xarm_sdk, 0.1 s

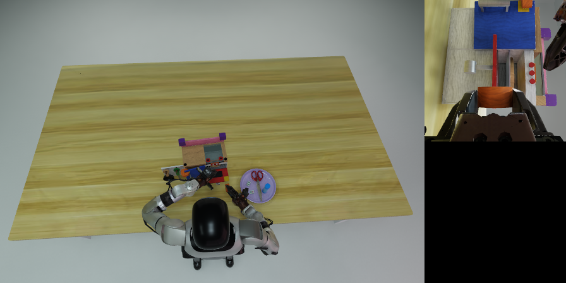R 241 -87 111, 79 61 -4, 3 2 100, 36. L 297 -26 200, 59 -69 -42, 76 65 0, 0. Camera -110 -7 1299, 46 -1 -89, -4 -100 -1
right.set_servo_cartesian([241.2, -87.3, 111.0, 92.0, -0.2, 127.4])
right.set_gripper_position(379)
left.set_servo_cartesian([296.9, -25.5, 200.3, 179.7, 65.1, 130.2])
left.set_gripper_position(0)

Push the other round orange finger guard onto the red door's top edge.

right.set_servo_cartesian([253.2, -91.0, 111.2, 92.2, -1.0, 125.9])
right.set_gripper_position(0)
left.set_servo_cartesian([296.8, -25.7, 200.3, 179.5, 65.2, 130.0])
